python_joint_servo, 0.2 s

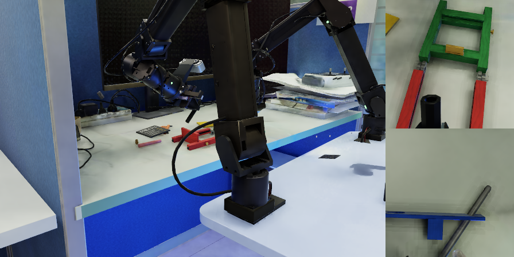R joints 38 117 81 -55 42 85, 354 -166 41, 38 -54 -75, -75 -66 10, 26. L joints -6 101 66 -46 54 79, 317 136 106, 1 -82 -57, -100 -2 1, 11. Camera -294 702 267, 71 -65 -26, -68 -74 0
right.servo_j([0.664, 2.043, 1.409, -0.956, 0.737, 1.480])
right.gripper.move(0.026)
left.servo_j([-0.101, 1.756, 1.151, -0.801, 0.945, 1.373])
left.gripper.move(0.011)

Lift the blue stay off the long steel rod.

right.servo_j([0.664, 2.051, 1.417, -0.972, 0.759, 1.483])
left.gripper.move(0.000)
